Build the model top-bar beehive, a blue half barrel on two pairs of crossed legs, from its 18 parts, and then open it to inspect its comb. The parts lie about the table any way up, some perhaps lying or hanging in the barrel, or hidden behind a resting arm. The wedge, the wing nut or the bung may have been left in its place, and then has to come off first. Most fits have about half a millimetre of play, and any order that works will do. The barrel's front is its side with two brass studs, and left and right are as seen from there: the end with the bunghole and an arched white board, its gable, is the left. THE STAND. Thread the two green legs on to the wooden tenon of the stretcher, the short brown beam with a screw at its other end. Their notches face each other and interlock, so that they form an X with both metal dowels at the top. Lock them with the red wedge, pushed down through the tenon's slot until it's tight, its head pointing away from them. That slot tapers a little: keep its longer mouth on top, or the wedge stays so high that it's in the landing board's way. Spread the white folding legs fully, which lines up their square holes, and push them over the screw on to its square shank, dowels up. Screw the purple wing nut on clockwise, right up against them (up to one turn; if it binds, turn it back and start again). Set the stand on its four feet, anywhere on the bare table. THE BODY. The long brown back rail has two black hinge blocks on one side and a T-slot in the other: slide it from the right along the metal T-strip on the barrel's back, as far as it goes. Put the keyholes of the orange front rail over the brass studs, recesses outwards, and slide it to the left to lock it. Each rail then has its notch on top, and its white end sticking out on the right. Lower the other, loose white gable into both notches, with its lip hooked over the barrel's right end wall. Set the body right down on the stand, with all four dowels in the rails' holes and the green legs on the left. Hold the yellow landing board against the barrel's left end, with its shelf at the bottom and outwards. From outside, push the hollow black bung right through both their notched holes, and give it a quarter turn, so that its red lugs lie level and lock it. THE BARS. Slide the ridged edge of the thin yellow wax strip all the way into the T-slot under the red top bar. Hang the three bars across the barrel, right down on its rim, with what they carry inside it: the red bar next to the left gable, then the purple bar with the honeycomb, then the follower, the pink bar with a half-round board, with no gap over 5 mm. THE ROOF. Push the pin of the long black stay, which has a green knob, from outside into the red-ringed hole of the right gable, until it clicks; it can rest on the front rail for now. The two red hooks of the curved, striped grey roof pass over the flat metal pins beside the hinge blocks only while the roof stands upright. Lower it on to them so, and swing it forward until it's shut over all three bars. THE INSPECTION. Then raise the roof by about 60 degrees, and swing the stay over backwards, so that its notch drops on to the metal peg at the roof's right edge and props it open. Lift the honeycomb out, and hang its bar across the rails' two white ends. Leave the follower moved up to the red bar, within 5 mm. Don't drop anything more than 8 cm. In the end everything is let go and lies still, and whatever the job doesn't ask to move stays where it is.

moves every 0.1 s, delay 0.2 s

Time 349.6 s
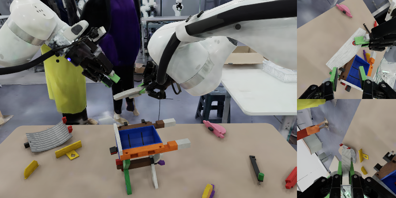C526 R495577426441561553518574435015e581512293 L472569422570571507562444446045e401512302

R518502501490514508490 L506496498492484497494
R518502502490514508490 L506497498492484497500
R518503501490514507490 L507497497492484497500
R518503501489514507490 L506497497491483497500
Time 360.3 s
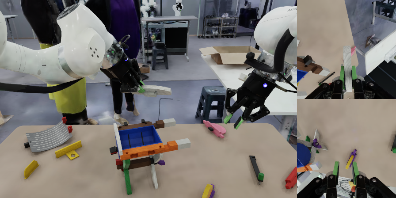C526 R565597395458591498589540479030e603508280 L494578430546579541520445581014e408513302

R522519490502483493500
R521520490502483493500
R519521490501483493500
R520522490502483493500
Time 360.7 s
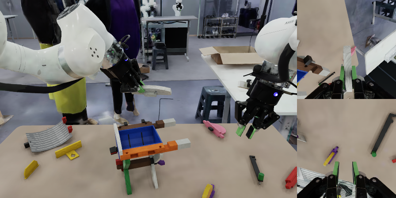C526 R573603391469595492595532501030e603508280 L494578430546579541520445581014e408513302

R520523491502483493500
R519524491502483493500
R516522492502484493500
R512519494502487494500
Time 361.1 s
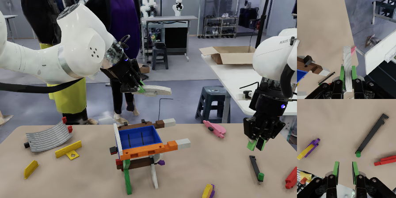C526 R583614386484598487594519529030e602509281 L494578430546579541520445581014e408513302

R509515495502489496500
R506513497501492497500
R504511498501495498500
R502510498501496499500
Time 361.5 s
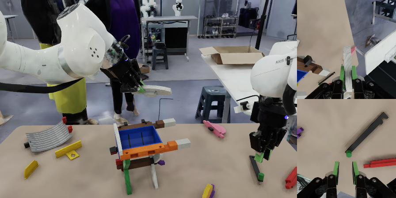C526 R587621383493599487589512544030e602509281 L494578430546579541520445581014e408513302

R502509499501497499500
R502507499500497499500
R501507499500497499500
R501507499501497499500
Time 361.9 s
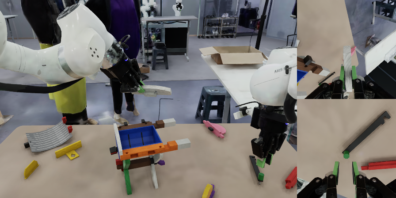C526 R588624383496599487587510548030e602509282 L494578430546579541520445581014e408513302

R501507499
R500504499
hold
hold
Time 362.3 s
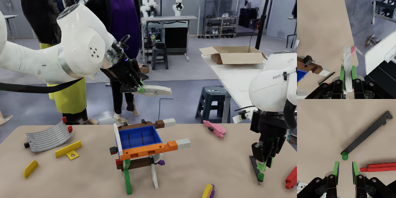C526 R589627382498599488586508550030e601509282 L494578430546579541520445581014e408513302

hold
R499507500500499501500
R498514500500500502500
R498514500
R499511501
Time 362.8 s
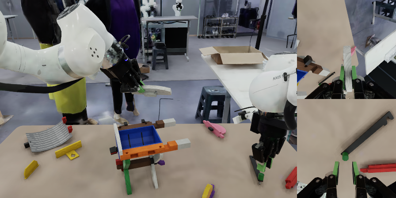C526 R589629382496599488586509551030e601509283 L494578430546579541520445581014e408513302

R499507500
R499509499
R499507500
R499506500
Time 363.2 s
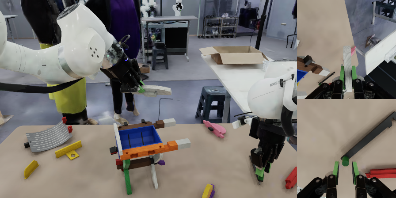C526 R588633382496599488586510551030e600509285 L494578430546579541520445581014e408513302

R499506500
R499509500
R499508500
R500505500
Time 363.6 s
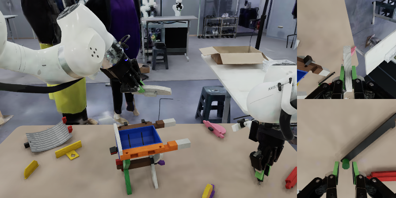C526 R588635381496599488586510551030e600509286 L494578430546579541520445581014e408513302

hold
R500501501500500501470
R499501501500500501470
R500501501500500500473
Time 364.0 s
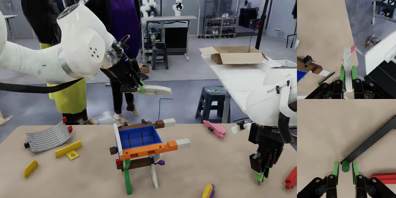C526 R588636381496599488586510551028e599509286 L494578430546579541520445581014e408513302

R500501500499500500482
R500501500499500500485
R500501500500500500485
R500501500500500500485
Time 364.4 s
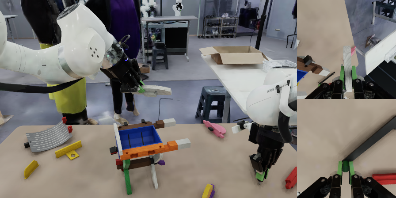C526 R588636381495599487586510551015e599509286 L494578430546579541520445581014e408513302

hold
hold
hold
hold
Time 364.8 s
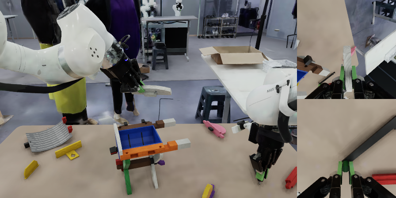C526 R588636382495599488586510551015e599509286 L494578430546579541520445581014e408513302

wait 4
R499487500498502499490 L504501493498507503490
R498474500496503499490 L507502485495514507490
R495469502491508498490 L509499483493517508490
R493475502488512498490 L508499486494516508490
R491483504486513497490 L508501486494516508490
R490483505486513497490 L508501485494516508490
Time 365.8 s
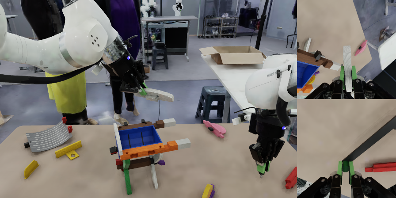C526 R587626381495597476591514539015e598510288 L497579423544586525544455578014e409514304

R491479503486513498490 L508500485494516508490
R491479504486513498490 L508500485494516508490
R491481504486513498490 L508502485494516508490
R490482505486513498490 L508503486494516508490
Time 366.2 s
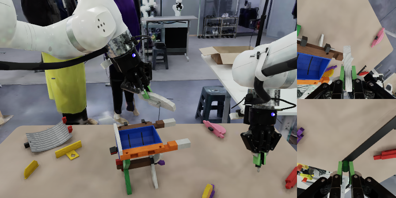C526 R583619381492590458597516517015e592513299 L501579415537593507567468568014e412517310

R490481505487513498490 L507506486494516508490
R490480505487513498490 L508507486494516509490
R488481505486513498490 L507509488494516509490
R488483506486513498490 L506509490494515508490
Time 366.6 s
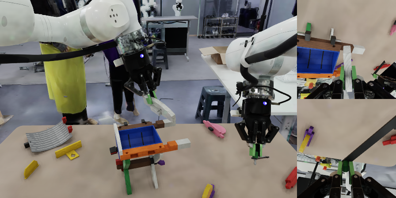C526 R579612382486580442599514495015e587519310 L504582408525596491584483551014e417523317

R488484507486513498490 L505512491494515508490
R487483506486513498490 L504513491494516508490
R486483506486513497490 L505519494496512506490
R486485507487513497490 L503524498497508504490
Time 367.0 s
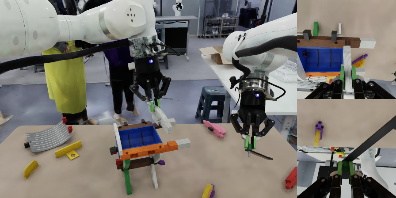C526 R574606383475567430596507473015e585526321 L506587403509597478595498530014e424532325

R485486507487513498490 L499515500499504502490
R485486506486513498490 L500503500
R485487506486514498490 L500496501
R484488507487513498490
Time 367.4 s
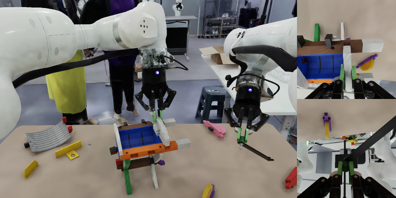C526 R567601385463553424589496454015e585533329 L507593402504597475597502524014e428538329

R483489507487513498490
R482489506486513497490
R482492506486514498490
R482492506487514498490
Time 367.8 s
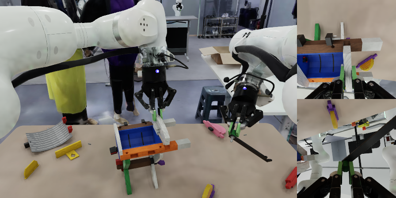C526 R560597387450539423578481440015e587538333 L507593402504597475597502524014e428538329

R482493506486514498490
R480494505486513498490
R480496505486513498490
R481496505487514497490
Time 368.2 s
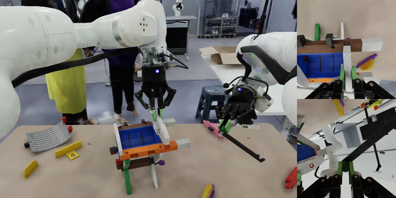C526 R553594389436525427564466432015e588539334 L507593402504597475597502524014e428538329

R480496505487514497490
R480496504487514498490
R479499503486514498490
R480501503486514498490
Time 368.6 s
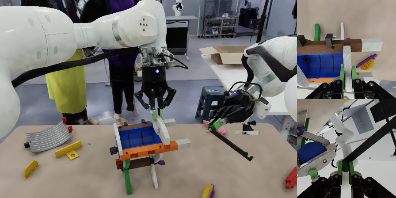C526 R545594391424514437549449429015e588537332 L507593402504597475597502524014e428538329

R480500503487514498490
R480500503487514497490
R480501502486514497490
R480501501486514498490
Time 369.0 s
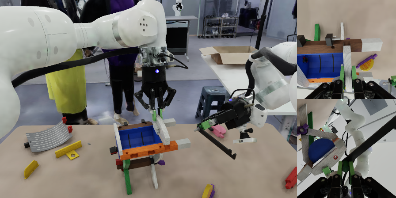C526 R537595393413505452533433433015e587532328 L507593402504597475597502524014e428538329

R481503501487514498490
R483503501488512498490
R488500500492508498490
R491499500496504499490
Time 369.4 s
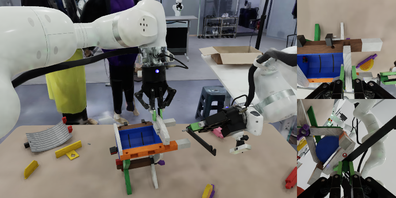C526 R529597394405500469518420443015e586527322 L507593402504597475597502524014e428538329

R492499500498503499490
R491499499498503500490
R491499498498502500490
R492499499498502500490
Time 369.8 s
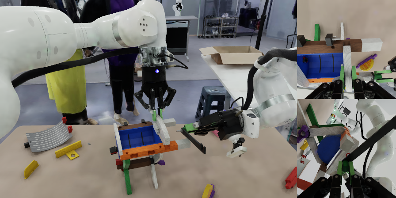C526 R526597394404500473515417446015e585525319 L507593402504597475597502524014e428538329

R493499500498502499490
R492499499498502499490
R495498499
R498498500
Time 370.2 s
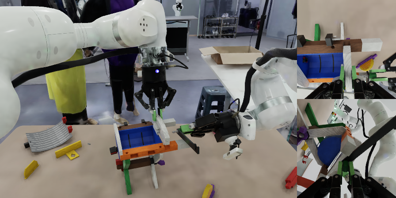C526 R523597393403500476513415448015e585524318 L507593402504597475597502524014e428538329

hold
R500498500
hold
R500498500
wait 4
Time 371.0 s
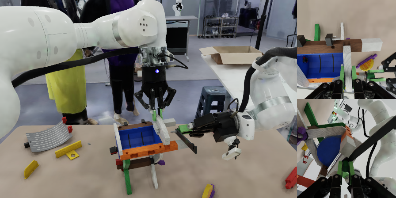C526 R522597393403500476513415448015e585524317 L507593402504597475597502524014e428538329

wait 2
L500503500500500499490
L499505500
L499505499
hold
